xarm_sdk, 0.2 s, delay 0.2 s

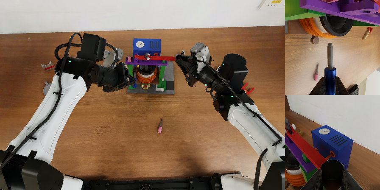R 418 -119 238, 71 66 -25, 68 -73 1, 21. L 351 54 213, 17 -67 -73, 2 -73 68, 12. Camera 70 30 787, 37 -2 -93, -3 -100 1
right.set_servo_cartesian([418.2, -118.9, 237.9, 177.9, -75.7, 44.7])
right.set_gripper_position(182)
left.set_servo_cartesian([351.4, 54.0, 213.1, 136.9, -6.6, 7.7])
left.set_gripper_position(104)

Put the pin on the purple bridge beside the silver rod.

right.set_servo_cartesian([418.0, -118.7, 238.1, 177.9, -75.7, 44.8])
right.set_gripper_position(0)
left.set_servo_cartesian([364.3, 50.7, 243.7, 133.7, -10.9, 7.6])
left.set_gripper_position(0)
